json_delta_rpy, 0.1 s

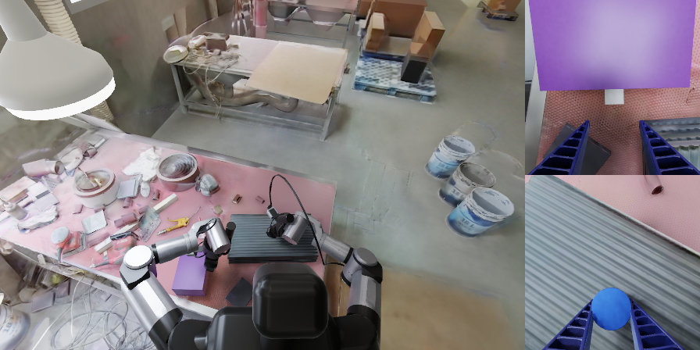R 528 -41 142, 48 32 -82, 55 -84 -1, 36. L 355 246 151, 1 26 -97, 100 -5 0, 54. Camera -73 43 1234, 66 -3 -75, -2 -100 2

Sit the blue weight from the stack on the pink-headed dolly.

{"right": {"position": {"x": -0.2, "y": 0.7, "z": 0.6}, "rotation": {"roll": 0.0, "pitch": 0.1, "yaw": 0.0}, "grip": 0.28}}
